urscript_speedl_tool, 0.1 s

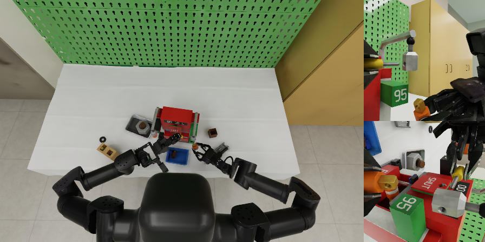R 98 1029 305, -69 35 64, 61 -20 76, 28. L -3 930 334, 85 -1 52, 2 100 0, 15. Camera 1249, 2 91 42, 100 -2 0

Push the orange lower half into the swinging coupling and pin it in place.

speedl(in_tool([0.058, 0.009, 0.031, -0.36, 0.51, 0.39]), a=5) # right
rq_move(255) # right
speedl(in_tool([0.000, 0.000, 0.000, 0.00, 0.00, 0.00]), a=5) # left
rq_move(255) # left
